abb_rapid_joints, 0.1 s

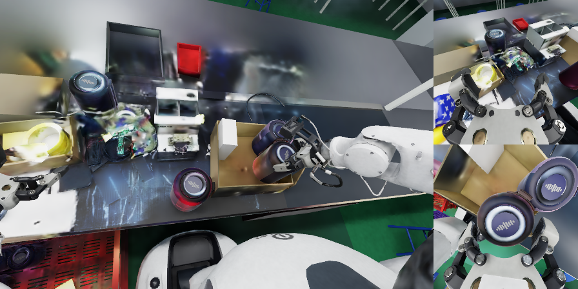R joints -93 70 95 -133 50 -5 19, 349 -196 185, 32 24 -92, 59 -81 -1, 120. L joints 94 -74 -148 -118 14 -51 -76, 353 449 221, 89 -36 -29, -38 -93 0, 120. Camera 150 205 711, 40 -29 -87, -13 -96 27
T_ROB_R: MoveAbsJ [-93.3,70.2,94.7,-132.6,50.4,-5.2,18.8], vmax, fine, tool0;
T_ROB_R: g_MoveTo 119.8;
T_ROB_L: MoveAbsJ [94.0,-74.3,-148.3,-117.9,14.0,-50.5,-76.0], vmax, fine, tool0;
T_ROB_L: g_MoveTo 120.2;

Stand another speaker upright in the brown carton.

T_ROB_R: MoveAbsJ [-98.1,68.2,94.0,-133.4,47.0,-2.3,15.5], vmax, fine, tool0;
T_ROB_R: g_MoveTo 79.0;
